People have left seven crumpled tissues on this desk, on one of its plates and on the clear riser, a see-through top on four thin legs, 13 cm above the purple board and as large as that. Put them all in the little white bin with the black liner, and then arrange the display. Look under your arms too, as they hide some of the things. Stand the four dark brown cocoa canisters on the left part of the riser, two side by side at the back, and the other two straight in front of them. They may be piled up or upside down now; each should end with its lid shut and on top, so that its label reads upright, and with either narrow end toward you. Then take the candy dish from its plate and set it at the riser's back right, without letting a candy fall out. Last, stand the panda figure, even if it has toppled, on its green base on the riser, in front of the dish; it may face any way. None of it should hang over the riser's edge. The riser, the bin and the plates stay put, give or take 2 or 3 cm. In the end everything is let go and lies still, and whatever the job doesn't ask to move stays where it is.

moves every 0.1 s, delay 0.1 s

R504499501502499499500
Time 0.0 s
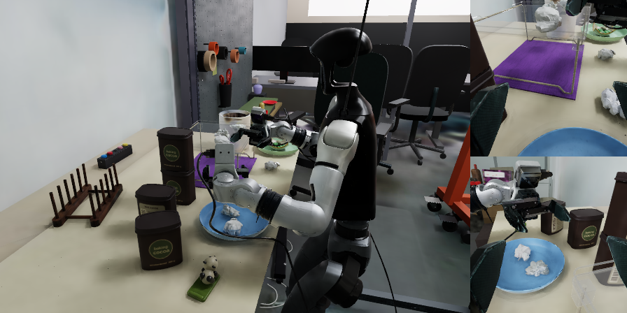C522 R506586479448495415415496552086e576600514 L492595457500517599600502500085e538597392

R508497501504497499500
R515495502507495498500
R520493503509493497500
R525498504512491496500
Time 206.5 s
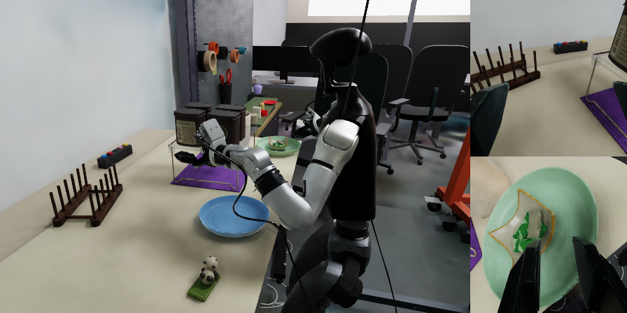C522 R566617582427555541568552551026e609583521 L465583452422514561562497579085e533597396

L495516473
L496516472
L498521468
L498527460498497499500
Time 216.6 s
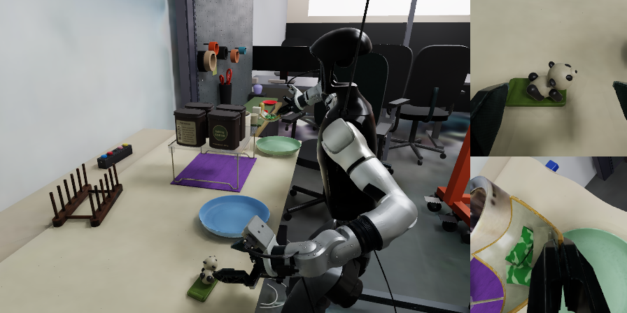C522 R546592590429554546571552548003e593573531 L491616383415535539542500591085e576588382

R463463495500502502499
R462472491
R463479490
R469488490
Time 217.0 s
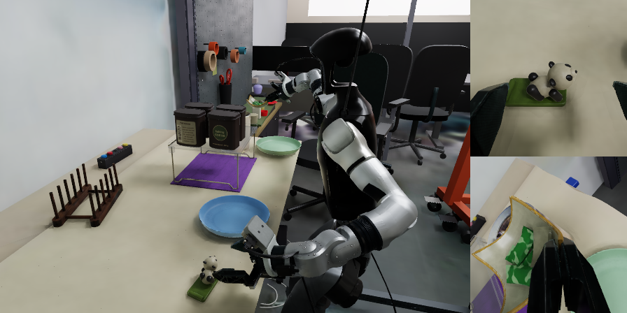C522 R531579588430553548571553546003e582569533 L491616383415535539542500591085e576588382

R468488488
R465489487e482501498
R466488487e484501498
R465488486502499502499
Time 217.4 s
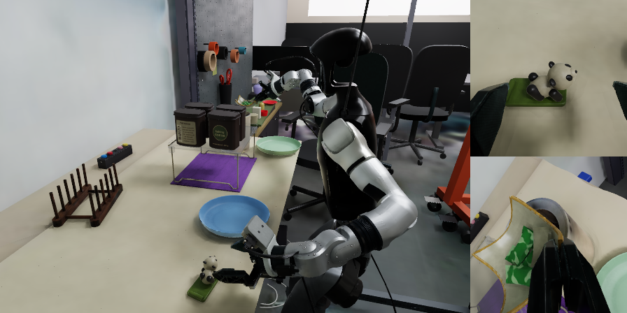C522 R522578585431555548572551546003e574570533 L491616383415535539542500591085e576588382

R461489482501498502499
R465489484
R467490484
R465491481
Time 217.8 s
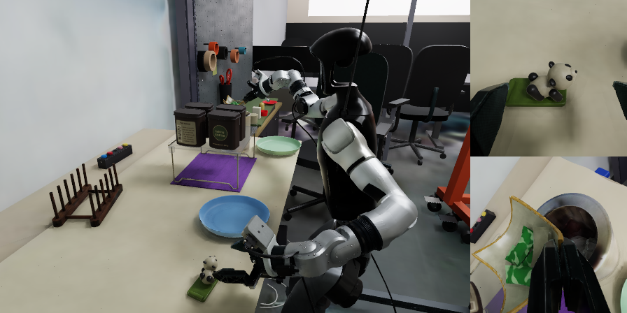C522 R510577579431555547572550547003e567571531 L491616383415535539542500591085e576588382

R467490482501501502499
R469490480
R469492477501502502499
R472492477
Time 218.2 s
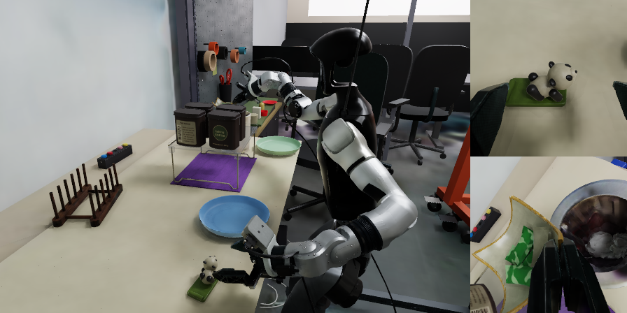C522 R499578572432556547574550546003e560573528 L491616383415535539542500591085e576588382

R474491477501502503499
R476493476501502502499
R479492478501501503499
R484492483501501503499
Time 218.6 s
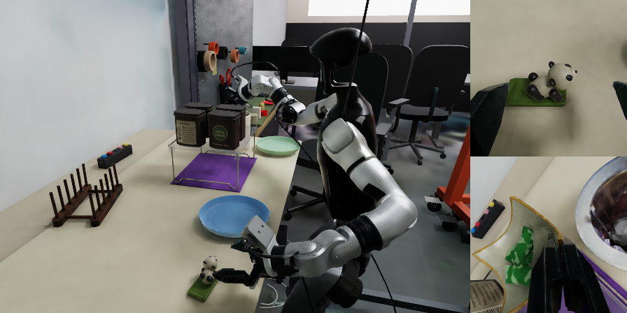C522 R491580563434558548575549544003e553576523 L491616383415535539542500591085e576588382

R485493485501501503499
R485495485501501503499
R489492490502500504499
R492493494502500504499
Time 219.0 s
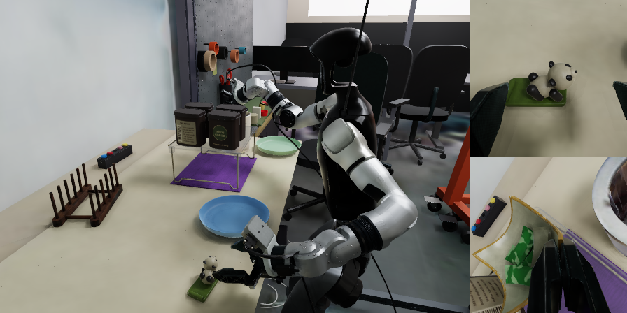C522 R487582559435559549576549542003e551578520 L491616383415535539542500591085e576588382

R494496496502499503499
R493497495502499503499
R492496494502499504499
R492496494501499504499
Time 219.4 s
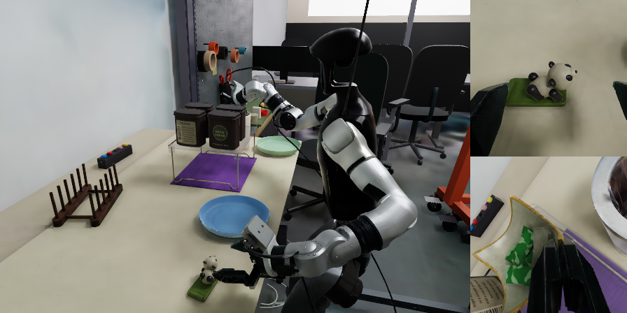C522 R487585559436559550577549542003e552580519 L491616383415535539542500591085e576588382

R493496496501499504499
R494494497501498504499
R494492496502498504499
R493490496502498504499
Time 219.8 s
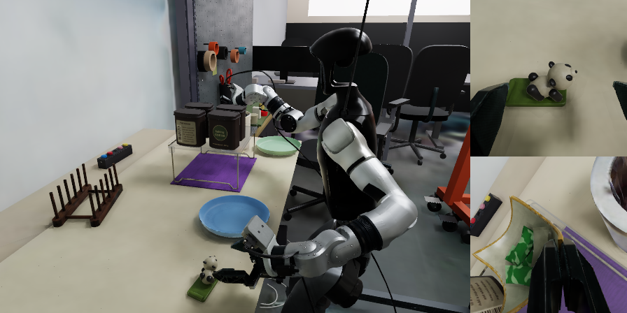C522 R487587559436559549577549541003e552582519 L491616383415535539542500591085e576588382

R493488496502499503499
R493489496501499503499
R494489496501499503499
R494488496501498504499
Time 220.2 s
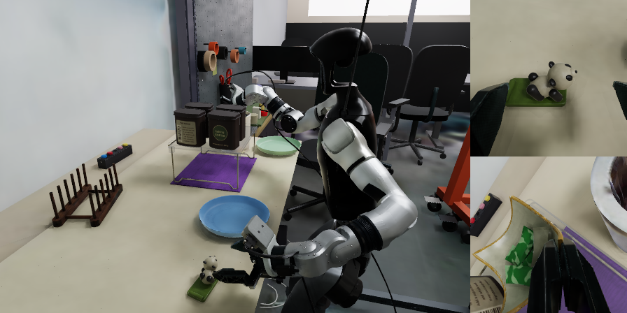C522 R487587559436559550577549542003e552582519 L491616383415535539542500591085e576588382

R493488496501498504499
R493488496501498504499
R494488496501499504499
R494488497501499503499
R494488497502499504499
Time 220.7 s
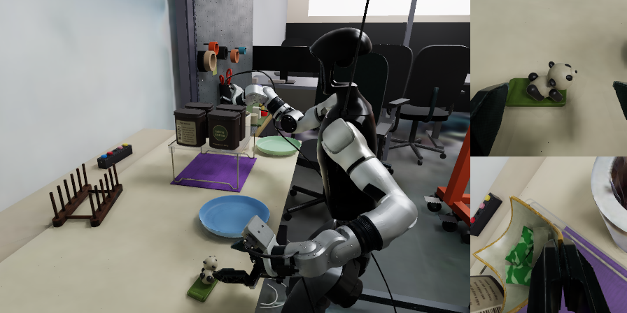C522 R487587559436559549577549542003e552582519 L491616383415535539542500591085e576588382

R494488497501499504499
R494487497502499504499
R494488496501498503499
R493488496501498504499
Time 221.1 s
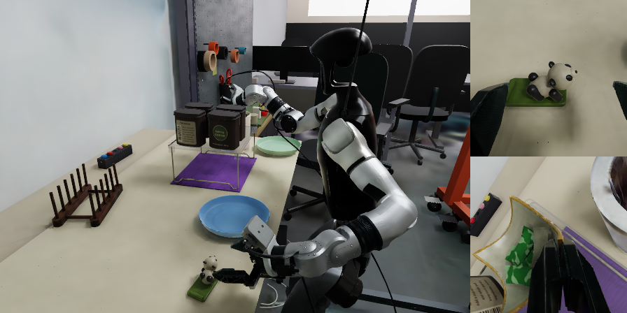C522 R487587559436559550577549542003e552582519 L491616383415535539542500591085e576588382

R494488496501499503499
R494487497501499504499
R494487497501499504499
R493487496501498504499
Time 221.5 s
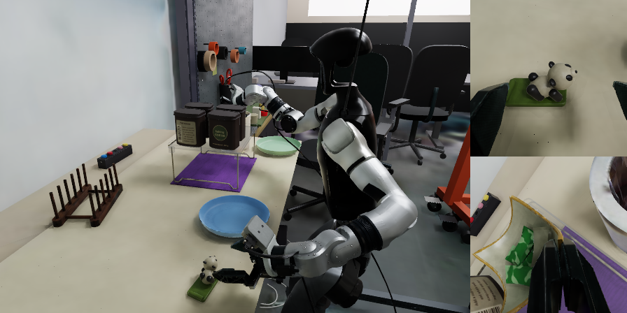C522 R487588559436559550577548542003e552582519 L491616383415535539542500591085e576588382

R493487496501498504499
R493487496501499504499
R493487497501499504499
R493487497502499504499
R493487496502498504499
R493487496502498504499
R493487496501498504499
R494487496501499504499
R493491495502499504499
R493494494502499504499
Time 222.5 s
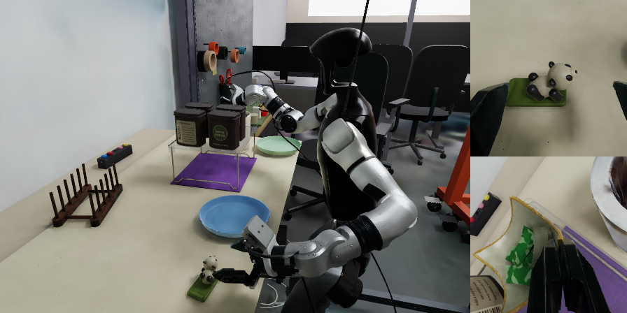C522 R487588558436559549577549542003e552582519 L491616383415535539542500591085e576588382

R492496493502498504499
R492495492501498504499
R492494493501499504499
R492494494502499504499
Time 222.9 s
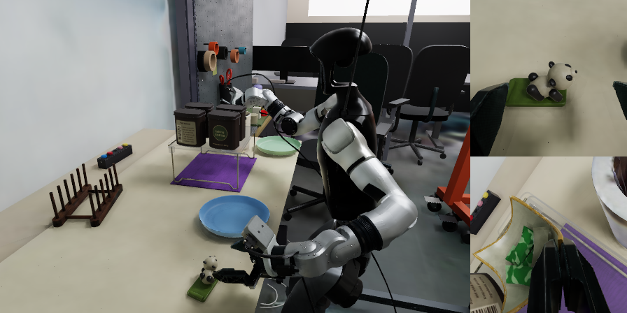C522 R487590557435558549576549542003e553584518 L491616383415535539542500591085e576588382

R493493495502499503499
R494493495502498502499
R494493495501498502529
R494493495501498502529
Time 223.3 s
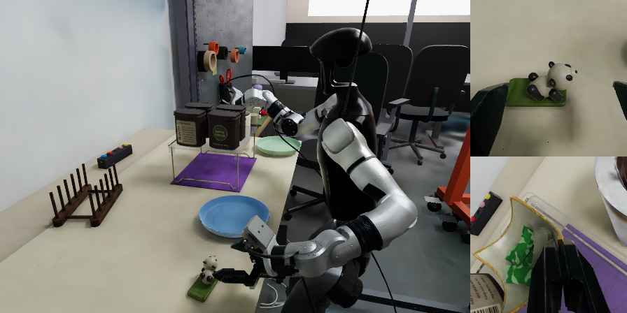C522 R486590557435558550576550542011e553584518 L491616383415535539542500591085e576588382

R494493496501499502519
R494492496
R495492496
R495492496501498502500
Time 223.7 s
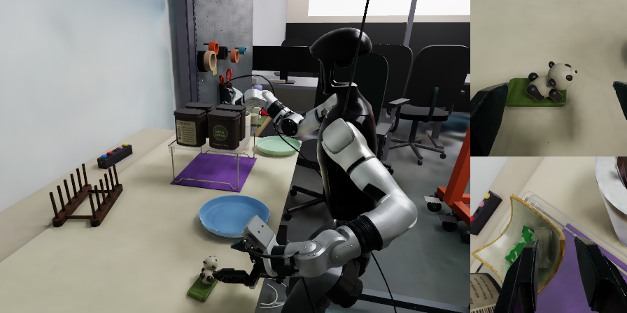C522 R486590557435558550576549542030e553585518 L491616383415535539542500591085e576588382

R494492496501498503500
R499488492501498503500
R505483489501499503500
R509477486501498503500
